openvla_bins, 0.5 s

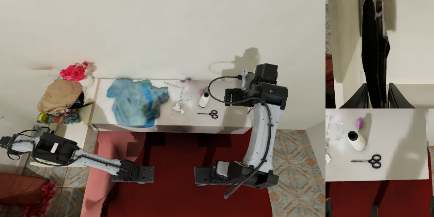R 317 -41 740, 1 -1 100, 100 4 0, 98. L -646 204 977, -8 14 99, 100 7 7, 22. Camera 1062, -1 -46 -89

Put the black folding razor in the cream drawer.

128 128 128 128 128 128 255 129 135 141 129 128 128 40
